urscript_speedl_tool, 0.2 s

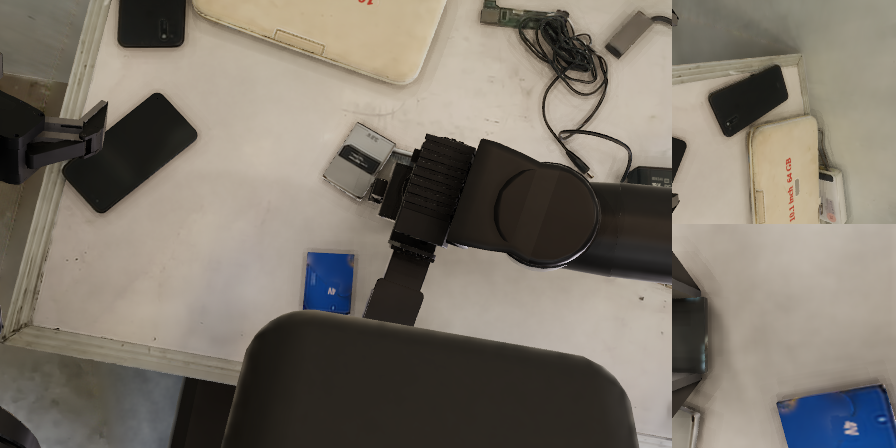R 114 841 187, 4 98 19, -95 -3 32, 55. L -241 723 281, 36 58 73, 90 -2 -43, 107. Camera 853, 3 98 19, 100 -3 0

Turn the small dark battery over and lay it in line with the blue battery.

speedl(in_tool([0.015, -0.006, -0.055, -0.02, 0.06, -0.03]), a=5) # right
rq_move(151) # right
speedl(in_tool([0.000, 0.014, -0.001, -0.15, -0.05, 0.14]), a=5) # left
rq_move(91) # left
